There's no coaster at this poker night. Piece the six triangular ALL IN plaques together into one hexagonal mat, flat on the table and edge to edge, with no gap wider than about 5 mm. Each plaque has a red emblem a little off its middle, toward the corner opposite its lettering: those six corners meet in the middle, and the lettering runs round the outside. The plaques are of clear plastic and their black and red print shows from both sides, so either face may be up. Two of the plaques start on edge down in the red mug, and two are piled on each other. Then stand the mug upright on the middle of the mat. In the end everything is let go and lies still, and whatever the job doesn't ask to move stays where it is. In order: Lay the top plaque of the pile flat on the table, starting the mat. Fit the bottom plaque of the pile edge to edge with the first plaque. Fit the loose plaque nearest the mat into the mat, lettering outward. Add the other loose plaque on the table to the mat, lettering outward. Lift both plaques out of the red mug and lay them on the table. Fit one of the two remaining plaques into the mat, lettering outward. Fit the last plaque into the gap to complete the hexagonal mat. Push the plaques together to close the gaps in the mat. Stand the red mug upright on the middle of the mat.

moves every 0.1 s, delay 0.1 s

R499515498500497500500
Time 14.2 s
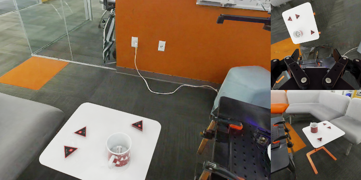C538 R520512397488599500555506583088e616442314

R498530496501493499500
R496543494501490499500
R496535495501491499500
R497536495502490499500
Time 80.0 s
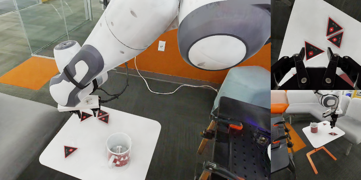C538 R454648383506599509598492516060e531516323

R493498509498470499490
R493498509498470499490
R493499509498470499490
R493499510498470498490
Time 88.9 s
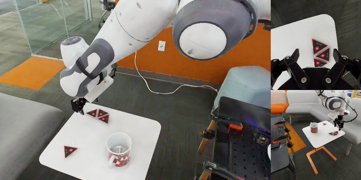C538 R452649394505599510554489583087e534520334

R500495450499520501500
R499498453499521502500
R498497457500521502500
R496496457499521502500
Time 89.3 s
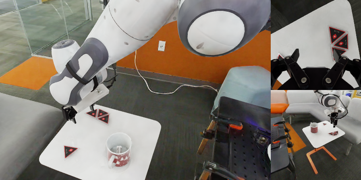C538 R450648378504600506568493573087e532514327

R495495456499521502500
R495494457499520502500
R494495456499520502500
R494495455499521502500
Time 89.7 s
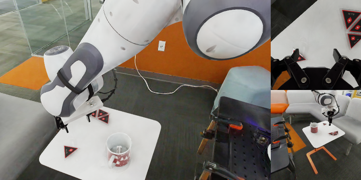C538 R447648363502600502582497557087e531512319

R494496457499520501500
R496505463499518501500
R497512471500515501500
R498518479500513500500
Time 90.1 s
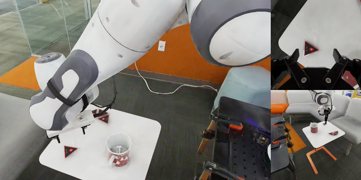C538 R445648352501600500589499545087e531511314

R498518487500510500500
R497520493501507501500
R495519497501505501500
R493518498501504501500
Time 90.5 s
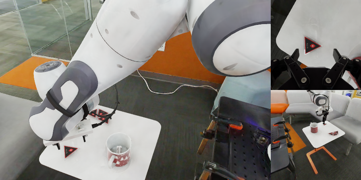C538 R446652348501600499592499538087e530513312

R492515498501503501500
R491514498500503501500
R491514498500503501500
R491515498500503502500
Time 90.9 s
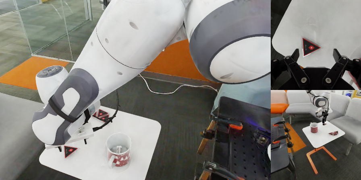C538 R447656348502600500593498538087e530516312

R491515498500503502500
R491514498500503501500
R491511498
R490508498
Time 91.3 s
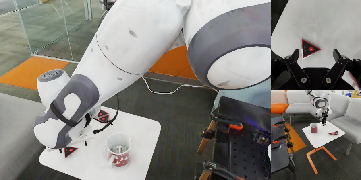C538 R447658347502600500593498537087e530518312

R491506499
R492505499
R494505499
R496504499
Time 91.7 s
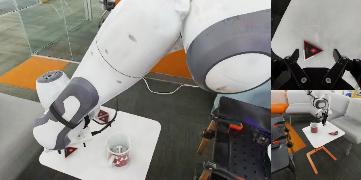C538 R445659347500600500593500536087e530520312

R499503499
hold
hold
R502498500
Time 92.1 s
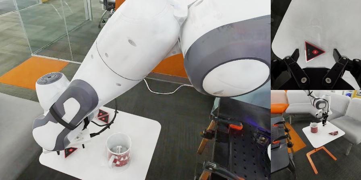C538 R444661347500600500594500535087e530522313

R502498500
R502498500
R501498500
R501498500
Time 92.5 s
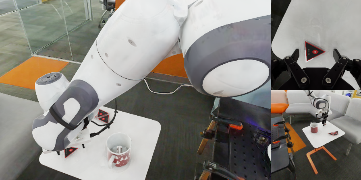C538 R444661347501600500594499535087e530522313

R501498500
R501498500
R501498500
R501498500
R501498500
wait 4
